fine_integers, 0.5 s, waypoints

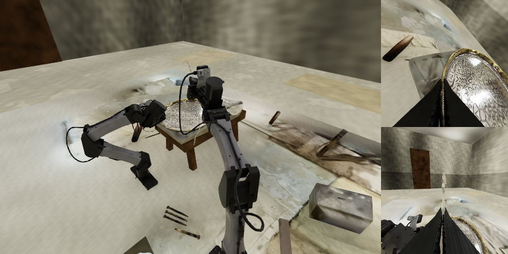R 231 167 561, 26 94 22, 96 -27 0, 2. L 188 382 300, 70 58 -41, 71 -49 51, 6. Camera -287 -409 847, 55 62 -56, 74 -67 0
23145,16721,56122,-12190,-9261,-15225,184,18761,38155,30037,-20750,-15489,-16738,646

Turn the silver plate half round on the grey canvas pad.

23146,16721,56097,-12207,-9269,-15211,0,18327,38291,31589,-21033,-14646,-16213,0
